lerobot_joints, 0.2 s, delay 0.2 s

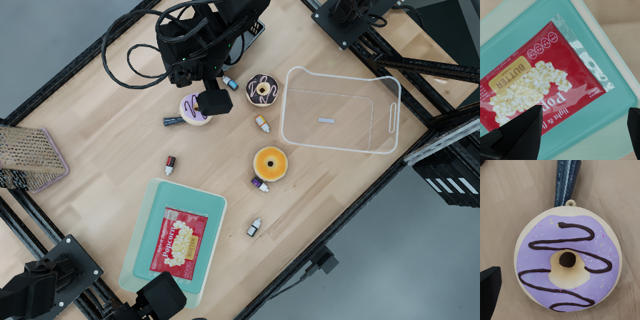R joints -11 102 67 -28 -3 14, 85 -45 95, 5 46 -89, 90 -40 -16, 80. L joints -46 78 67 -74 0 50, -171 294 173, -7 -5 -100, 11 99 -6, 41. Camera -127 25 699, 6 -6 -100, -68 -73 1
{"right_j1.pos": -11.0, "right_j2.pos": 101.8, "right_j3.pos": 67.4, "right_j4.pos": -27.6, "right_j5.pos": -3.1, "right_j6.pos": 13.5, "right_grip.pos": 100, "left_j1.pos": -45.8, "left_j2.pos": 77.8, "left_j3.pos": 67.0, "left_j4.pos": -73.9, "left_j5.pos": 0.2, "left_j6.pos": 49.9, "left_grip.pos": 51}

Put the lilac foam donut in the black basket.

{"right_j1.pos": -10.5, "right_j2.pos": 104.0, "right_j3.pos": 67.7, "right_j4.pos": -25.7, "right_j5.pos": -2.6, "right_j6.pos": 13.8, "right_grip.pos": 100, "left_j1.pos": -45.8, "left_j2.pos": 77.8, "left_j3.pos": 66.9, "left_j4.pos": -73.9, "left_j5.pos": 0.2, "left_j6.pos": 49.9, "left_grip.pos": 52}
